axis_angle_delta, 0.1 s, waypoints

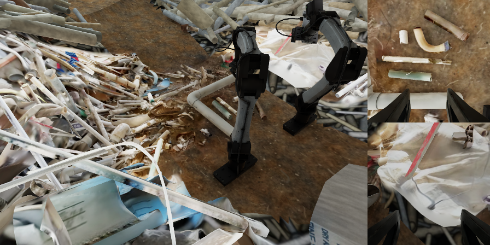R 228 -409 306, 50 -50 -71, -71 -71 0, 71. L 248 -31 215, 0 -26 -97, -100 -1 0, 44. Camera -353 774 859, 57 -44 -69, -61 -79 0

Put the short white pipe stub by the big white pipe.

done
